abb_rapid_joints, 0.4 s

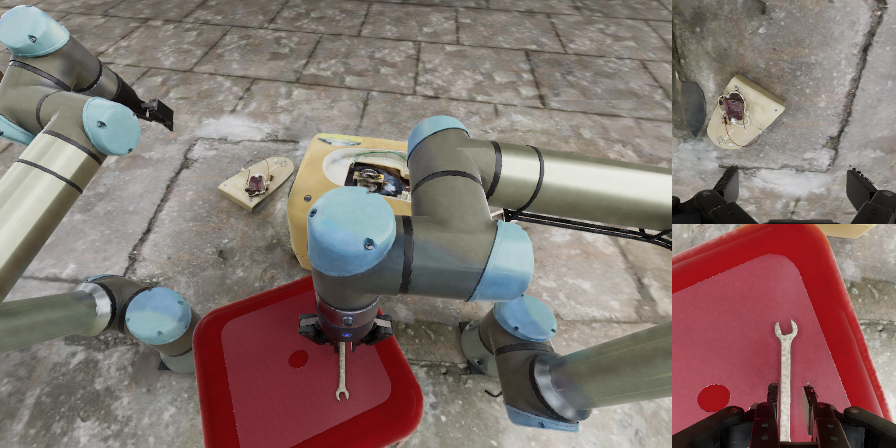R joints 176 -105 97 -83 -90 -93, -106 -8 363, -1 0 -100, 0 -100 0, 22. L joints 72 -126 112 -105 -82 -16, 383 452 422, 49 -1 -87, 0 100 -1, 88. Camera -271 1 888, 61 1 -79, 1 -100 -1
T_ROB_R: MoveAbsJ [176.2,-104.6,97.0,-83.2,-89.9,-93.3], vmax, fine, tool0;
T_ROB_R: g_MoveTo 22.4;
T_ROB_L: MoveAbsJ [71.7,-125.6,111.5,-104.7,-82.3,-15.8], vmax, fine, tool0;
T_ROB_L: g_MoveTo 87.6;

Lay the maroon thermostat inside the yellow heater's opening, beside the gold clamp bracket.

T_ROB_R: MoveAbsJ [165.1,-111.4,92.9,-72.1,-89.8,-104.4], vmax, fine, tool0;
T_ROB_R: g_MoveTo 69.5;
